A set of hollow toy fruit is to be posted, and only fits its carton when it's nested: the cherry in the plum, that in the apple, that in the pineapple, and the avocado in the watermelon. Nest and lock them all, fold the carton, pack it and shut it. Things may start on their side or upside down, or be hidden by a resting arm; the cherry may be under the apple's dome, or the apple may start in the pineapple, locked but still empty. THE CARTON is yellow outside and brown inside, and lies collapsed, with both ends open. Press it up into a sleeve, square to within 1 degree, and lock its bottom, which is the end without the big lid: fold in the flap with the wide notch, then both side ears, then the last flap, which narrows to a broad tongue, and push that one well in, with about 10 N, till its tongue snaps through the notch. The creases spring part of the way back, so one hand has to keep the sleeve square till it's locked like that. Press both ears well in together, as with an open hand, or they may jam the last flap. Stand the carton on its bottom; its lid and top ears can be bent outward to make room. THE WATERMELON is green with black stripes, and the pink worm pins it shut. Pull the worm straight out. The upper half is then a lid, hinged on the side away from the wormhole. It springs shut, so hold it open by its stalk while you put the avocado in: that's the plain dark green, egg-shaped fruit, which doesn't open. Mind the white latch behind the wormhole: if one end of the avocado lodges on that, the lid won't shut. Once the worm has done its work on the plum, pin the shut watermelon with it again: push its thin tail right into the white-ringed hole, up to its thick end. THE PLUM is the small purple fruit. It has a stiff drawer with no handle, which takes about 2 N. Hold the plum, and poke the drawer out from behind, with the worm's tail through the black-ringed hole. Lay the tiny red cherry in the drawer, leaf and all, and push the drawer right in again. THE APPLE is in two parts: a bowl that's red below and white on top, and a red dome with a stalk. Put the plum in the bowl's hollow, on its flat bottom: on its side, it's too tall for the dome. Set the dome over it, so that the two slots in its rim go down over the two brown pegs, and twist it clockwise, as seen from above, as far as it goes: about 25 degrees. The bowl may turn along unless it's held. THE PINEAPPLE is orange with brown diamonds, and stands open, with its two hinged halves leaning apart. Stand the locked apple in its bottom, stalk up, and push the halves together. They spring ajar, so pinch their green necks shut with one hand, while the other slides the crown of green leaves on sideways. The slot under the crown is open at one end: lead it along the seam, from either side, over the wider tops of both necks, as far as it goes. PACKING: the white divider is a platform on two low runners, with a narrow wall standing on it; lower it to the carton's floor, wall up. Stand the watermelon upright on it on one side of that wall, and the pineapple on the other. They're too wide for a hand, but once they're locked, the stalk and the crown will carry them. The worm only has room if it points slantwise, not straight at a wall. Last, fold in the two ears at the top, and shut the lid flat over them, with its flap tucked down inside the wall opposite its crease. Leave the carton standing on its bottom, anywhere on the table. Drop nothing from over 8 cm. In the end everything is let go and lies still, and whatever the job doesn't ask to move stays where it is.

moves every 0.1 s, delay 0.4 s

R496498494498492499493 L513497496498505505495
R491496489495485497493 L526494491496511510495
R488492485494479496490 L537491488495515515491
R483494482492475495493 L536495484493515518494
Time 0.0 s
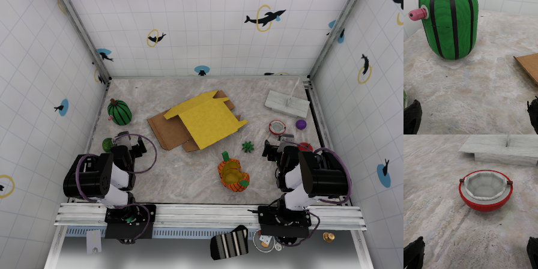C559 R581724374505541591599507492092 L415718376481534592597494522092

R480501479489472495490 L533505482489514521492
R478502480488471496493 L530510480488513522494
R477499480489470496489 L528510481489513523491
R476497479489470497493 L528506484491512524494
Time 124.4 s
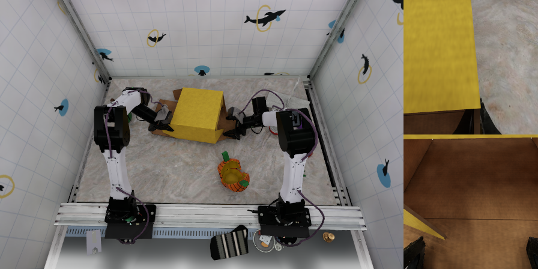C559 R525728397414550514518504598091 L464717385574563478474497404002

R530467502506503503482
R530471499506504502482
R528477492505505502468
R527484485503506502477
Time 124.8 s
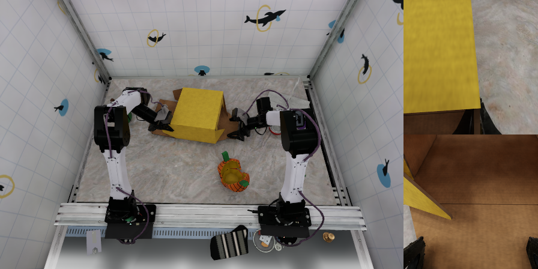C559 R530727396415550513518505598091 L464717385574563478474497404002

R527488484503506502465
R528489487504507502476
R528487492506507501467
R528485494508507501479
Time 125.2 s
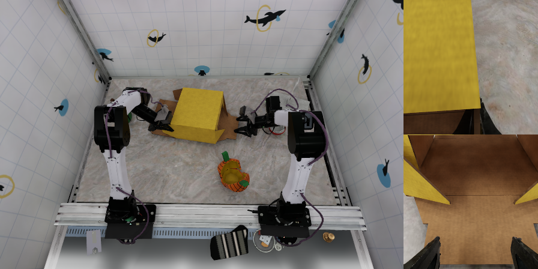C559 R536723396415549518522501598063 L464717385574564478474497404002

R521489498508506501483
R514494501508504501494
R507499504507502501500
R504501507506502501500
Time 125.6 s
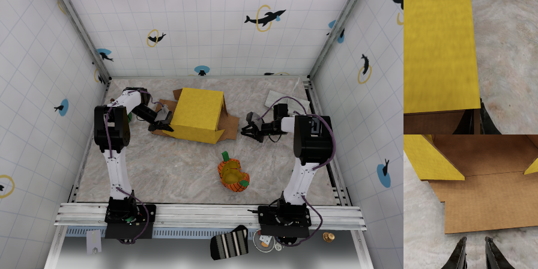C559 R544725388416550523530506595012 L464717385574564478473497404002

R503505507505502501500
R503508505503502501500
R503510504
R503508502
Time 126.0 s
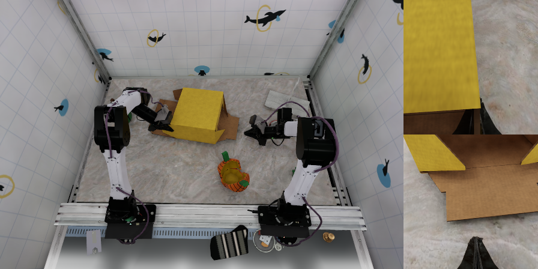C559 R547726386417549527532503595000 L464717385574564478473497404002

R502507501499501501500
R502507500
R501508499
R502508499498501501500
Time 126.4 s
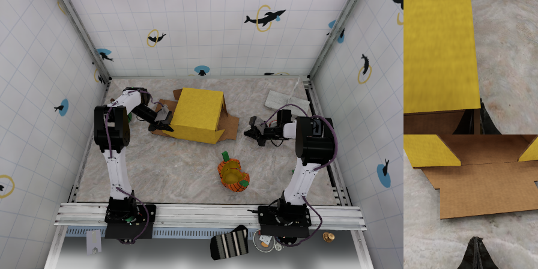C559 R547729387418548530533499594000 L464717385574564478473497404002

R502505499
R503503500
R504501501
R504501501
